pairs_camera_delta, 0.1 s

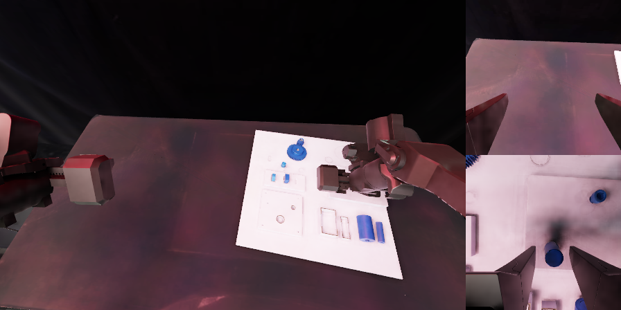R 301 85 532, 6 31 95, 99 10 -10, 33. L -248 14 327, 6 -25 97, 100 1 -6, 86. Camera 545, -3 -56 -83

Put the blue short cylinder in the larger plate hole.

R: position x=+0 y=+0 z=+0 grip=-29 | L: rotation rx=+0.1 ry=+0.0 rz=-0.1
